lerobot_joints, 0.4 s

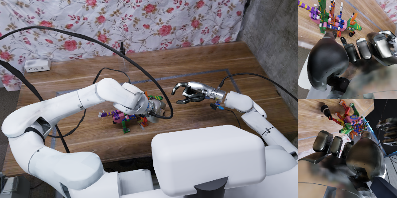R joints -59 -48 -9 -98 16 23 32, 475 -105 214, -21 94 -28, -98 -22 -1, 39, tips -1 -146 240, 0 -196 241, 9 -149 145, 31 -152 139, 49 -153 126. L joints -14 53 71 -137 45 -50 -57, 409 61 227, 65 36 -67, 11 -92 -38, 16, tips -30 158 224, -29 182 220, -17 158 128, 3 162 122, 21 171 111. Camera -174 120 1060, 61 -9 -78, -15 -99 0
{"right_j1.pos": -59.4, "right_j2.pos": -48.2, "right_j3.pos": -9.0, "right_j4.pos": -98.5, "right_j5.pos": 16.3, "right_j6.pos": 23.0, "right_j7.pos": 31.9, "right_grip.pos": 41, "right_thumb_x.pos": -1.0, "right_thumb_y.pos": -146.5, "right_thumb_z.pos": 240.3, "right_index_x.pos": 0.3, "right_index_y.pos": -195.6, "right_index_z.pos": 240.8, "right_middle_x.pos": 9.1, "right_middle_y.pos": -149.4, "right_middle_z.pos": 144.8, "right_ring_x.pos": 30.7, "right_ring_y.pos": -152.3, "right_ring_z.pos": 138.6, "right_little_x.pos": 49.4, "right_little_y.pos": -152.8, "right_little_z.pos": 126.1, "left_j1.pos": -14.3, "left_j2.pos": 53.3, "left_j3.pos": 70.6, "left_j4.pos": -137.4, "left_j5.pos": 44.9, "left_j6.pos": -49.6, "left_j7.pos": -57.3, "left_grip.pos": 17, "left_thumb_x.pos": -30.5, "left_thumb_y.pos": 157.6, "left_thumb_z.pos": 223.5, "left_index_x.pos": -29.2, "left_index_y.pos": 182.4, "left_index_z.pos": 220.3, "left_middle_x.pos": -17.0, "left_middle_y.pos": 158.5, "left_middle_z.pos": 127.7, "left_ring_x.pos": 3.2, "left_ring_y.pos": 162.2, "left_ring_z.pos": 121.9, "left_little_x.pos": 20.6, "left_little_y.pos": 171.1, "left_little_z.pos": 110.9}

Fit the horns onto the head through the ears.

{"right_j1.pos": -59.4, "right_j2.pos": -48.2, "right_j3.pos": -9.0, "right_j4.pos": -98.5, "right_j5.pos": 16.3, "right_j6.pos": 23.0, "right_j7.pos": 31.9, "right_grip.pos": 44, "right_thumb_x.pos": -1.0, "right_thumb_y.pos": -146.6, "right_thumb_z.pos": 240.2, "right_index_x.pos": 0.4, "right_index_y.pos": -195.5, "right_index_z.pos": 240.8, "right_middle_x.pos": 9.1, "right_middle_y.pos": -149.4, "right_middle_z.pos": 144.8, "right_ring_x.pos": 30.7, "right_ring_y.pos": -152.3, "right_ring_z.pos": 138.6, "right_little_x.pos": 49.4, "right_little_y.pos": -152.8, "right_little_z.pos": 126.1, "left_j1.pos": -18.3, "left_j2.pos": 51.3, "left_j3.pos": 72.2, "left_j4.pos": -134.9, "left_j5.pos": 37.7, "left_j6.pos": -50.0, "left_j7.pos": -61.5, "left_grip.pos": 20, "left_thumb_x.pos": -30.1, "left_thumb_y.pos": 158.4, "left_thumb_z.pos": 223.1, "left_index_x.pos": -29.2, "left_index_y.pos": 182.4, "left_index_z.pos": 220.3, "left_middle_x.pos": -17.0, "left_middle_y.pos": 158.5, "left_middle_z.pos": 127.7, "left_ring_x.pos": 3.2, "left_ring_y.pos": 162.1, "left_ring_z.pos": 122.0, "left_little_x.pos": 20.6, "left_little_y.pos": 171.1, "left_little_z.pos": 110.9}
